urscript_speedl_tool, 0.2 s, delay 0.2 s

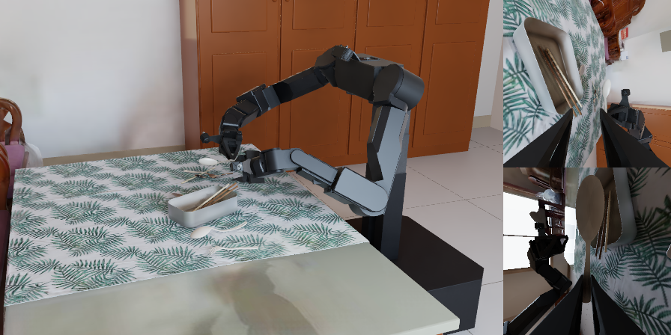R -67 642 1848, 11 44 -89, -25 88 41, 11. L -54 630 1678, -74 41 54, -15 -87 47, 40. Camera 782, 0 34 94, 100 0 0

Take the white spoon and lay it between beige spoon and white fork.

speedl(in_tool([-0.016, -0.036, 0.056, 0.47, 0.03, 0.11]), a=5) # right
rq_move(255) # right
speedl(in_tool([-0.053, 0.023, 0.017, -0.47, -0.03, -0.23]), a=5) # left
rq_move(151) # left
